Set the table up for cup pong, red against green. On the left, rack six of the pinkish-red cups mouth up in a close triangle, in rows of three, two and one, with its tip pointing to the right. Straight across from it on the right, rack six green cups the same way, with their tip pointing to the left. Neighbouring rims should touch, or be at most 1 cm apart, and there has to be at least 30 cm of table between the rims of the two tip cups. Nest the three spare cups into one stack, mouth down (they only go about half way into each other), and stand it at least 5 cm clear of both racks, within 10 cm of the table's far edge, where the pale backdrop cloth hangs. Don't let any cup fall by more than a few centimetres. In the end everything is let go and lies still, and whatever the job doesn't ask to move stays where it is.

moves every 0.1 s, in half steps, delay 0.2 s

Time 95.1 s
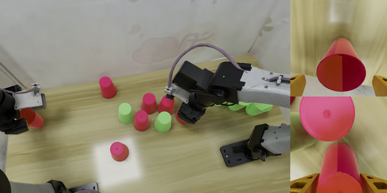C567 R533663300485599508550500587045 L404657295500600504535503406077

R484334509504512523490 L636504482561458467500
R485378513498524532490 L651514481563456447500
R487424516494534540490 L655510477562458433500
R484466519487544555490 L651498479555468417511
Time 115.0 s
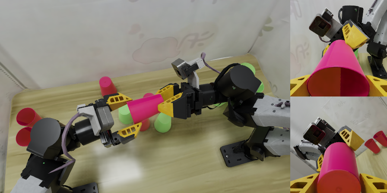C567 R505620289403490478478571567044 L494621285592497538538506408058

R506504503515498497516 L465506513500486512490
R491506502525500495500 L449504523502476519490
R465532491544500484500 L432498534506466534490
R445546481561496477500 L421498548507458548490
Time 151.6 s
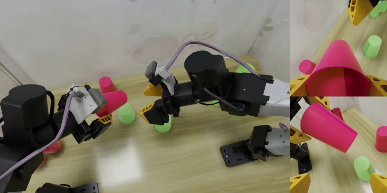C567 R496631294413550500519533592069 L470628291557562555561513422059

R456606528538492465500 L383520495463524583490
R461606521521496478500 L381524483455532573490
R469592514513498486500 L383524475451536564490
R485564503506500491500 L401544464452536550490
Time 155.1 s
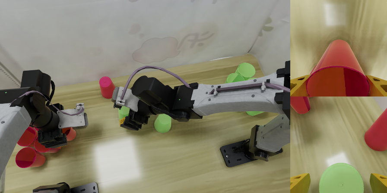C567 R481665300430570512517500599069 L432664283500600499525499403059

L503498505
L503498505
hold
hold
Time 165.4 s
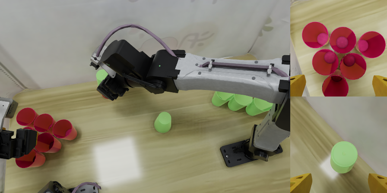C567 R471642318441573536551499586065 L414638276506590542599500486077

R637496403504434511509
R642494412504442513509
R629502425503454515500
R614512437503464515500
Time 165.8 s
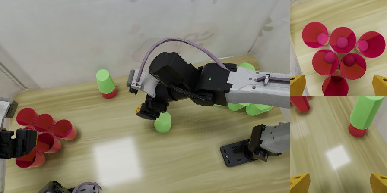C567 R498648302435575511518501598071 L414638276506590542599500486077

R579520452504476513500
R550520465502484509500
R521510478501488506500
R506498489501492506500
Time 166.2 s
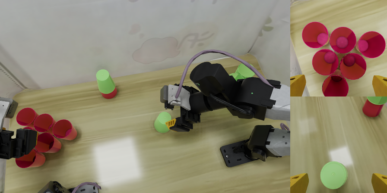C567 R515651294431572503505500600073 L414638276506590542599500486077

R500488492502494509500
R500488492503496507500
R500488492503496507500
R499486494503496507500
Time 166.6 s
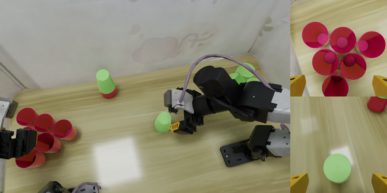C567 R518654293430572501502501600073 L414638276506590542599500486077

R499484494503496507500
R500484492503496507500
R500488492501496504500
R499494494
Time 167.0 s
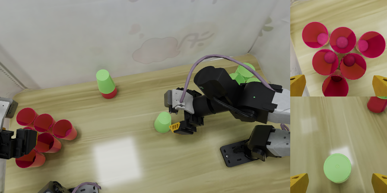C567 R518654293430571501502500600073 L414638276506590542599500486077

R499498496
hold
hold
hold
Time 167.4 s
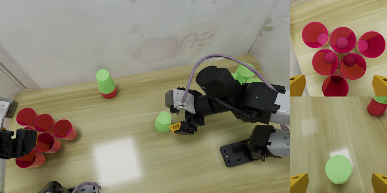C567 R518653292428570501501500600073 L414638276506590542599500486077

R496508499
R491518496
R482540497
R476564495
R484570499495504493500
R490566500495506493500
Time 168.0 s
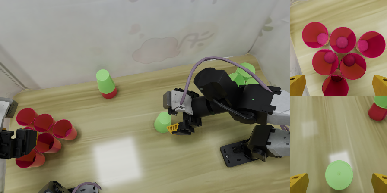C567 R516654292426568501499498600073 L414638276506590542599500486077

R495544503497506495500
R500530502497506493500
R502518502497506495500
R500512502499504496500
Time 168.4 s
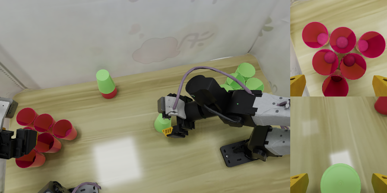C567 R513663292427569499499499600073 L414638276506590542599500486077

R500512502
R500512502
R500510502
R500506502
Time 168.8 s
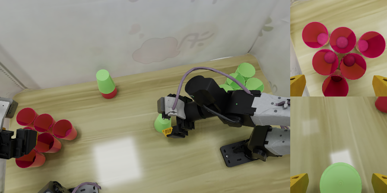C567 R513663292428569499499500600073 L414638276506590542599500486077

R500504502
hold
hold
hold
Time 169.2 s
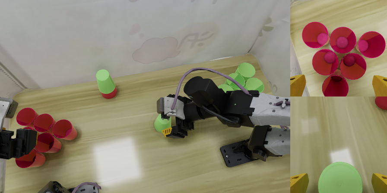C567 R513665292429570500500500600073 L414638276506590542599500486077

hold
R500500500500500500461
R500500500500500500461
R500500500500500500482
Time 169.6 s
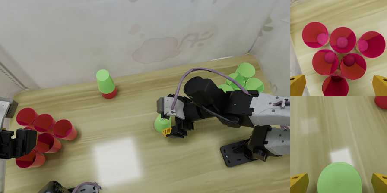C567 R513665292429570500501500600063 L415638276506590542599500486077

R502502500500500500491
R502500500500500500491
R500500498500500500491
R487472506501502504490
R475444513503502507490
R452412525500510502490
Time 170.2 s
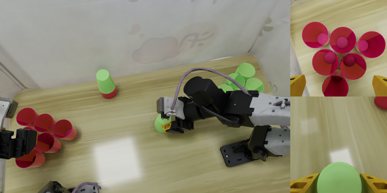C567 R513665292429570501501500600044 L415638276506590542599500486077

R428384537502518502490
R399370556502530500490
R387372568501542496490
R380374581501552496490
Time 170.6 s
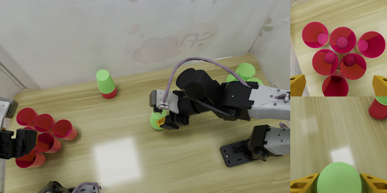C567 R507655294431573502505501600044 L415638276506590542599500486077

R379374588504556501490
R384372593507560507490
R387372596508562512490
R398378596507560516490
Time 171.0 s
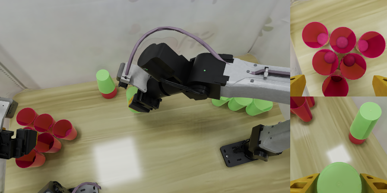C567 R487637305438577516526501597044 L415638276506590542599500486077

R404382595508558520490
R423420581508550520490
R438452567508542520490
R472510541505530507490
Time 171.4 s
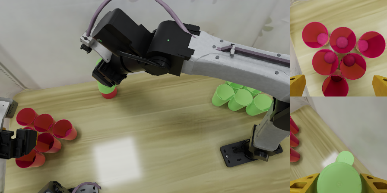C567 R469621318441573535551501586044 L415638276506590542599500486077

R491546525502520498490
R501536515503512496490
R507526507501508496490
R502506509
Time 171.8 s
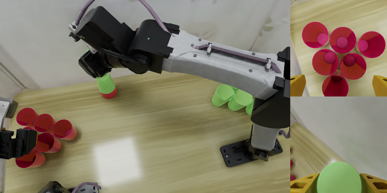C567 R463623324444570544562501578044 L415638276506590542599500486077

R501500506
R501498506
R501496506
R499498504
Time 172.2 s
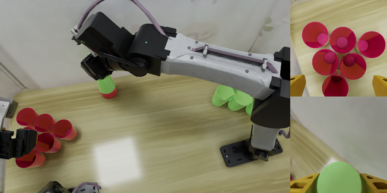C567 R464625325445571544564501577044 L415638276506590542599500486077

hold
hold
hold
hold
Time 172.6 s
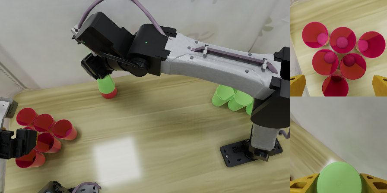C567 R464625325446570546565500576044 L415638276506590542599500486077

R498500500
R498502500502500502490
R498514500
R502532498
R507530497
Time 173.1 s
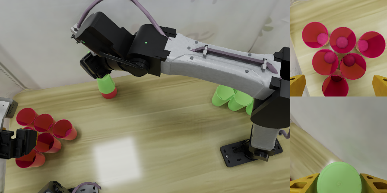C567 R463625325445569546565501576044 L415638276506590542599500486077

R507518497498500498490
R504504499
R504498499
R504498499
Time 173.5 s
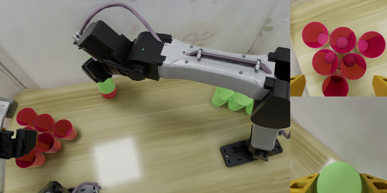C567 R463630325446570546565500576044 L415638276506590542599500486077

R504498499
R504498499
R504498499
R504496499
R502494498
R502490500
R502490500
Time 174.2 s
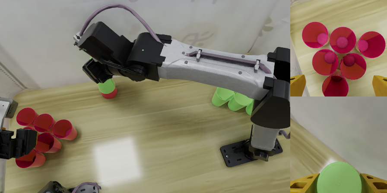C567 R463631325446571546565500576044 L415638276506590542599500486077

R500490500
R500490500
R502490500
R502490500
R502490500
R500490500
R500492500
R500492500
R500492500
R500494500
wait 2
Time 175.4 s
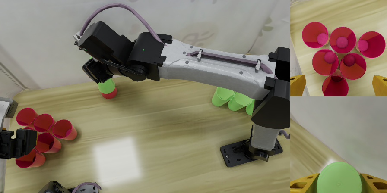C567 R463630325446570546565500576044 L415638276506590542599500486077

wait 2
R500500500
R500506502
R500512502
R500514500
R504524499
R504528499
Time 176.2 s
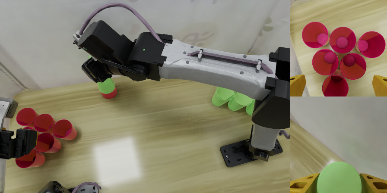C567 R463630325445569546565501576044 L415638276506590542599500486077

R506530499
R506530499
R506532499
R504538499
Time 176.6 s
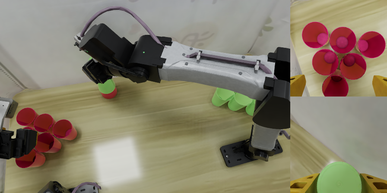C567 R463631325444569546565501576044 L415638276506590542599500486077

R504544499
R506550499497498493490
R507554497498498491490
R507558497496498489490
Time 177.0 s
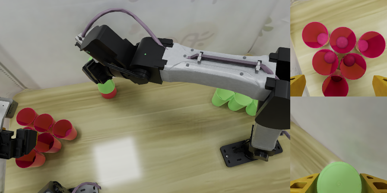C567 R462631325442567547565502576044 L415638276506590542599500486077

R507564497496498489490
R507564497496498487490
R509566496495498485490
R509564496495498485490
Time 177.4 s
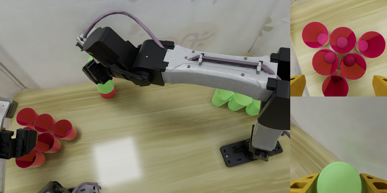C567 R462631325441565548565503576044 L415638276506590542599500486077

R509564496495500485490
R509564496495500485490
R509564496495498485490
R500500500500500500490
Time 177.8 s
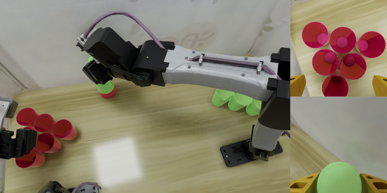C567 R462631325440565548565503576044 L415638276506590542599500486077

hold
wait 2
R491496502
R483490505499500496490
R483486505497500493490
